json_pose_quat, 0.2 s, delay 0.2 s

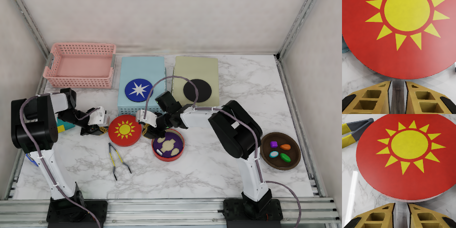R 303 85 30, -1 72 -69, 100 -2 -3, 13. L 325 247 18, 3 -67 -74, -100 2 -6, 13. Camera -170 -2 969, 51 -2 -86, -1 -100 1
{"right": {"position": [0.303, 0.085, 0.030], "rotation": [0.284, -0.659, -0.641, -0.271], "gripper": 0.013}, "left": {"position": [0.325, 0.247, 0.018], "rotation": [0.236, 0.645, -0.675, 0.270], "gripper": 0.013}}

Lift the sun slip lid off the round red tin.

{"right": {"position": [0.300, 0.084, 0.020], "rotation": [0.285, -0.657, -0.645, -0.268], "gripper": 0.012}, "left": {"position": [0.317, 0.246, 0.012], "rotation": [0.251, 0.644, -0.672, 0.265], "gripper": 0.012}}
